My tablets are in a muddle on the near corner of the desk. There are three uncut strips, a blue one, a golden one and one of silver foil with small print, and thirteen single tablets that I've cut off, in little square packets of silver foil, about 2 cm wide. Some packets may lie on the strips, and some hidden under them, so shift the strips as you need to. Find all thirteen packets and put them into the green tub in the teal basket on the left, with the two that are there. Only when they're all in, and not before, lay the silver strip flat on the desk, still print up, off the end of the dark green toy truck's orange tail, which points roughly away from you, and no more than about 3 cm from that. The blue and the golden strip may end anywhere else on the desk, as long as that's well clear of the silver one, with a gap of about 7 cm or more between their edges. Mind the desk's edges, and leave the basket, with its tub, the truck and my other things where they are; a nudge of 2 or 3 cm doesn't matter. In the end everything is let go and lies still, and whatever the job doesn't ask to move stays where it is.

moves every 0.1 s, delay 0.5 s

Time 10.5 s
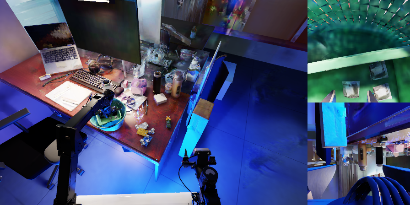C548 R553684328498527596400498498088 L427695393491595529597501525031

hold
L501490497
L502479495
L509458486499504501500
L515443479498507503500
L530446468497513505500
L540458461496516507500
L552482459494519508500
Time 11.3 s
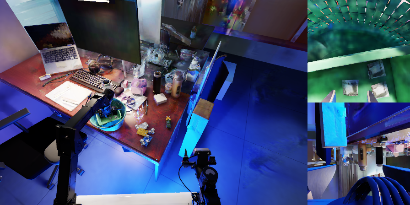C548 R553684328498527596400498498088 L427694393492595529597501525031

L557499460494520509500
L558519463494521510500
L558528467496521510500
L556535472497519509500
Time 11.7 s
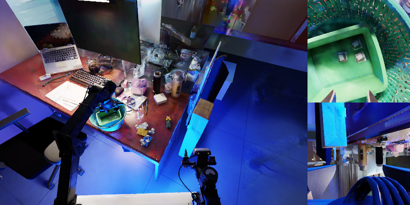C548 R553684328498527596400498498088 L437672386493595531599503513031

L554540475498517508500
L550545478498514507500
L548548480499511506500
L532541487500505504500
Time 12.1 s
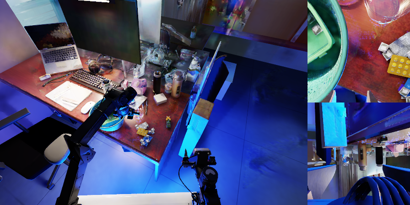C548 R553684328498527596400498498088 L461670371493596527598512484031

L518531494
L505516501
L499508503
L498505501
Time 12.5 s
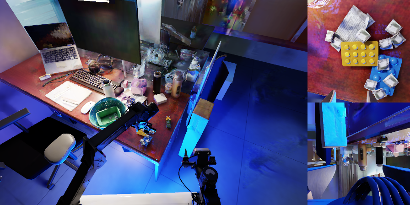C548 R553684328498527596400498498088 L483685360491596526591518462031

L498505501
L498505501
L497504501
L498503501
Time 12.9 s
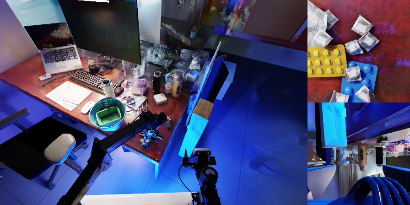C548 R553684328498527596400498498088 L491694357491596526589520458031

L499502500
L499502500
hold
hold
L500503500
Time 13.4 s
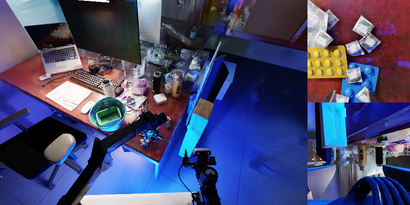C548 R553684328498527596400498498088 L491695357490596526589521459031

L499506501499500499500
L500508502
L501506503500499498500
L502505503
L502506502499499498500
L501506502
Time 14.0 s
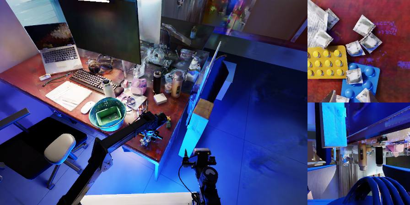C548 R553684328498527596400498498088 L490696357489596526589521459031

L501508502
L501509502
L501509502
L501505501
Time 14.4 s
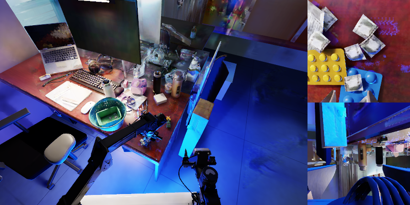C548 R553684328498527596400498498088 L490699358489596526589521460031

L500505500
L498507498
L499506498
L499506498499501499481
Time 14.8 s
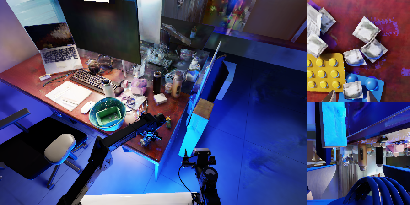C548 R553684328498527596400498498088 L490702359490596526590520461031

L499506498498501500481
L497505499499500501490
L496504500499500502494
L495505499498500502494
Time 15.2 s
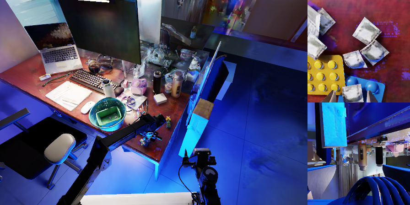C548 R553684328498527596400498498088 L490702359491596527590520461031

L496504500499500501494
L496504500499500501504
L496504500
L497504500
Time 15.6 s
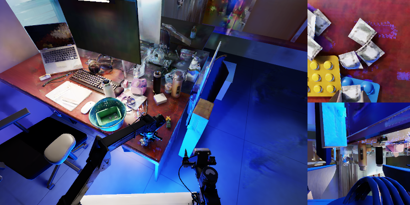C548 R553684328498527596400498498088 L491703359493596527590518461019

L496503500
L496503500
L497503500
L496504500
L496503500
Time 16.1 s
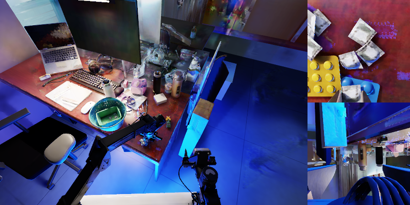C548 R553684328498527596400498498088 L491703359493596527590518461019

L495494500
L494485501
L486465507499499500500
L482447513501498497500
L469443518502495496500
L460445521502493495500
L455452524502492493500
L452458526502491492500
L451466528503491492500
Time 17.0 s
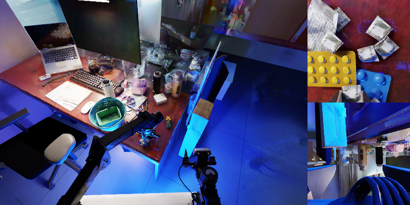C548 R553684328498527596400498498088 L486696360490596524590519462019

L449472529503491492500
L448483530504492492500
L448491531504492492500
L454509531504493492500
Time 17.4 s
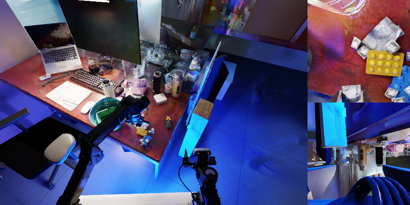C548 R553684328498527596400498498088 L471680369491596525594516471019

L459522530505493492500
L474537524505496493500
L486543520507497494500
L499534514507500496500
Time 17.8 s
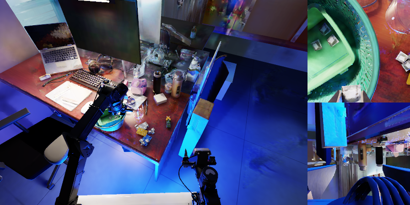C548 R553684328498527596400498498088 L446673381495597525599509487019

L505522512507501496500
L507501511506501497514
L507488509505501497513
L506487507504501498508
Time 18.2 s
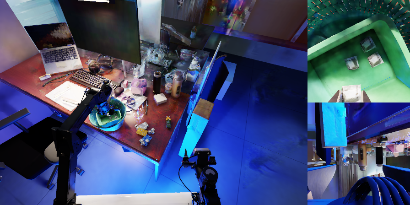C548 R553684328498527596400498498088 L428685388497597524600504498019

L505491504503501498500
L505492503503501498500
L505492504503501498500
L505491504503501498500
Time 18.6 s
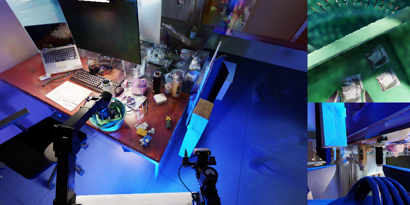C548 R553684328498527596400498498088 L427698390498596526600502499027

L505490505504501498500
L505492504503501498500
L504494503
L502498501
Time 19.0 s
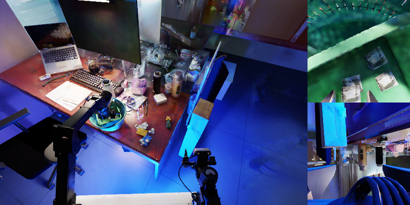C548 R553684328498527596400498498088 L427697390498596527600502499031

hold
hold
L504489498
L506478496
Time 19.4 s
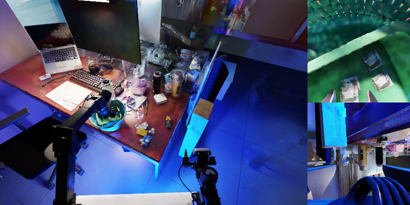C548 R553684328498527596400498498088 L427695391500596529600501499031

L516459488499507501500
L524445481498514501500
L536448469497525502500
L544457461495532503500
L552479457494537504500
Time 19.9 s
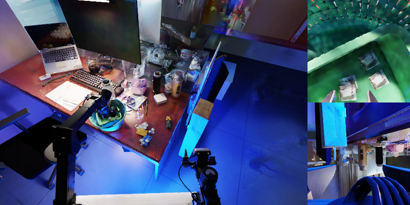C548 R553684328498527596400498498088 L429693392501595530600500498031

L555496455494539504500
L554515456494540504500
L553521459496540503500
L553531463497539502500
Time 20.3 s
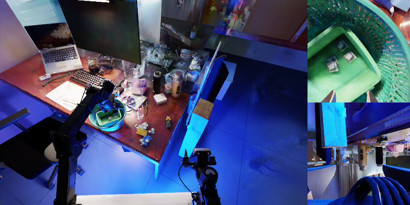C548 R553684328498527596400498498088 L440672385507595530597501476031

L552538465498537501500
L548544468498530500500
L544548471499524500500
L531542481499513500500
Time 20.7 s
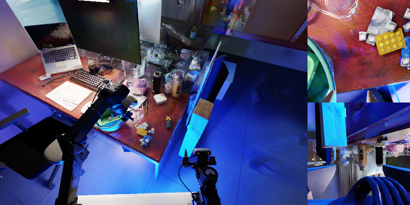C548 R553684328498527596400498498088 L462671369515597518573501432031

L518535489499505500500
L507519497
L503509500
L501505500
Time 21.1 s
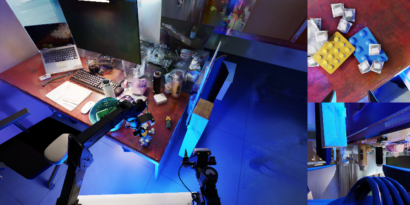C548 R553684328498527596400498498088 L480683356519598507540499408031

L499505499
L499505499
L499505499
L500504499
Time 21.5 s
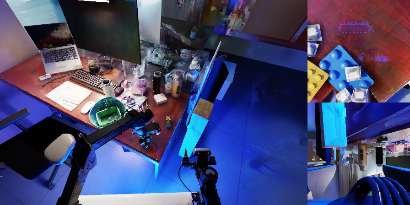C548 R553684328498527596400498498088 L488695351520598505528499404031

L500503499
hold
hold
hold
L501504500
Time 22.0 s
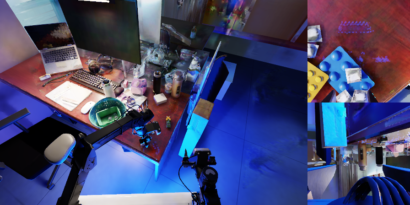C548 R553684328498527596400498498088 L488695351520598505528499404031

L502507501
L502509502500501500500
L503510502
L503509501
L502508501
L502508501
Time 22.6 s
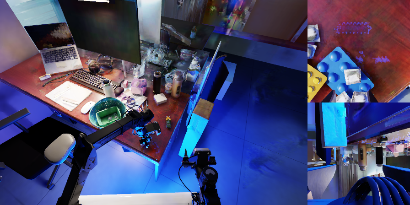C548 R553684328498527596400498498088 L488696351519598504529498404031

L503508501
L501508500
L499507498
L499504499
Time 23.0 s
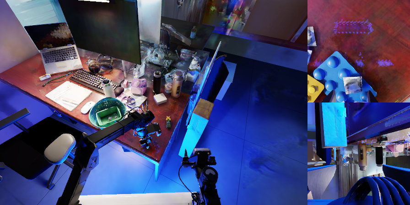C548 R553684328498527596400498498088 L489700351519598504529498404031

L500504499500501500481
L499504499500501501481
L498504498500501501490
L498504498500501501494
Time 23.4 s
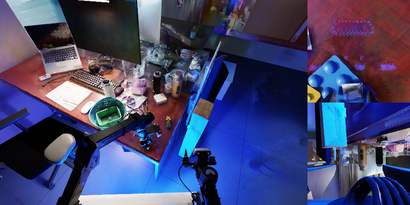C548 R553684328498527596400498498088 L489702351520598504529498404031

L498504499500501502494
L498504499499501502494
L498504498499501502504
L498504498
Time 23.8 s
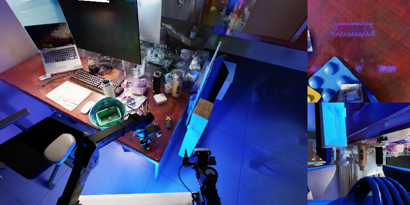C548 R553684328498527596400498498088 L490702351521598505529498404019

L498504499
L498503499
L498503499
L498503499
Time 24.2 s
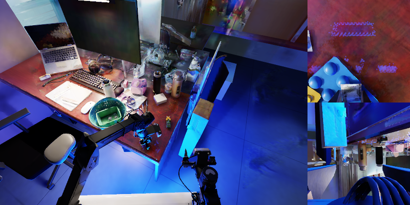C548 R553684328498527596400498498088 L490702351521598505528499404019

L498503499
L498503499
L497494499
L496484500
L486464508500497500500
L479446518502493498500
L466440527503487497500
L459442530503482497500
L453452533503479497500
